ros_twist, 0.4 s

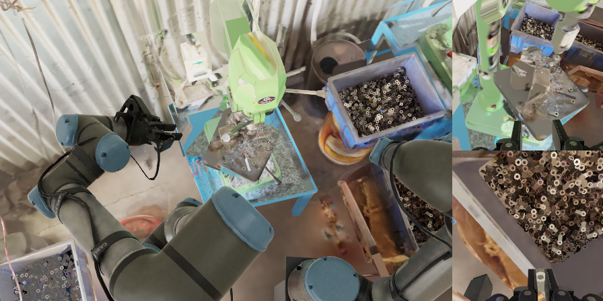R 324 -568 -64, -9 -6 -99, -32 -94 8, 11. L 379 192 182, 33 -68 -65, -80 -57 19, 33. Camera -92 5 1226, 37 4 -93, 6 -100 -1

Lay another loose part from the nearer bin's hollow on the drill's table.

right_twist: {linear: {x: 0.021, y: 0.278, z: 0.079}, angular: {x: 0.03, y: -0.20, z: -1.25}}
right_gripper: {position: 0.000}
left_twist: {linear: {x: -0.004, y: 0.075, z: 0.211}, angular: {x: 0.34, y: 0.31, z: 0.72}}
left_gripper: {position: 0.034}
